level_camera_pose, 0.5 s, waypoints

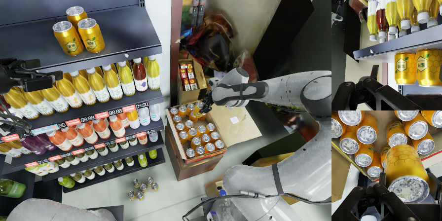R 220 900 612, -39 92 5, -26 -6 -96, 64. L -320 351 369, 45 49 75, -86 1 51, 89. Camera 410, 0 84 55, 100 0 0
R555725403461592505474494404064 L420588342545549575414501551089

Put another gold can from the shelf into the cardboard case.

R558751407477596512453499412024 L407587361547551572416500555089
